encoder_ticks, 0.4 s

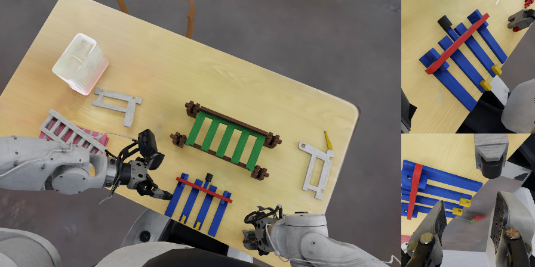R joints -17 -31 -9 -134 141 34 -62, 186 -116 109, -11 24 -96, -90 -43 0, 46. L joints -17 -13 70 -125 10 -14 14, 227 149 139, 30 -81 -50, -61 -56 56, 119. Camera 204 42 920, 22 9 -97, 39 -92 0
1858,1696,1944,524,3651,2439,1347,46,1856,1897,2848,627,2158,1890,2212,119

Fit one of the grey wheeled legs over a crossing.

1817,1752,1913,544,3515,2511,1445,47,1856,1897,2848,627,2158,1890,2212,120
